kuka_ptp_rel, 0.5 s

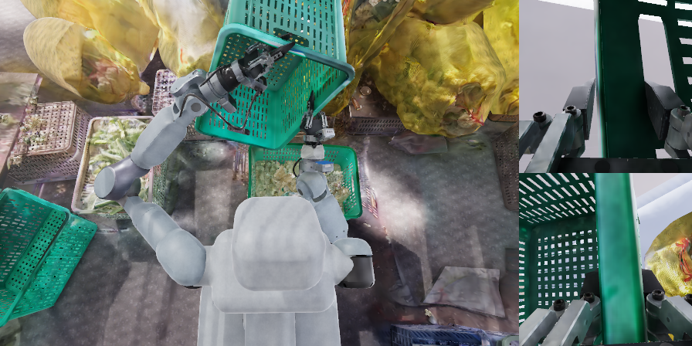R joints -59 75 9 130 23 4 28, 509 -150 767, 85 -2 53, 20 -92 -34, 19. L joints -18 -44 24 -102 64 -9 -19, 484 -44 1003, 19 -86 47, 96 7 -27, 39. Camera -29 28 1497, 35 0 -94, -1 -100 -1

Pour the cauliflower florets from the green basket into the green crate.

R: PTP_REL {A1 6.66, A2 -0.01, A3 -7.27, A4 -1.39, A5 5.67, A6 -5.02, A7 5.40}
R: GRIP(0.0)
L: PTP_REL {A1 0.74, A2 5.84, A3 -2.39, A4 -0.76, A5 -4.70, A6 -3.44, A7 5.41}
L: GRIP(0.0)
